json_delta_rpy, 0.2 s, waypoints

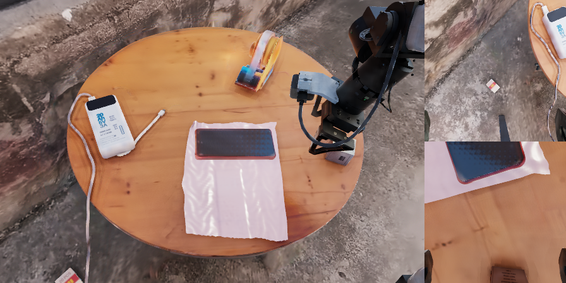R 344 -291 79, 7 29 -95, 94 -34 -4, 97. L 272 348 319, 47 -2 -88, -3 -100 0, 98. Camera 6 -31 529, 58 -9 -81, -10 -99 5

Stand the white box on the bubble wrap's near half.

{"right": {"position": {"x": -12.4, "y": -37.6, "z": 12.2}, "rotation": {"roll": -2.0, "pitch": -0.5, "yaw": -1.5}, "grip": 1.00}}
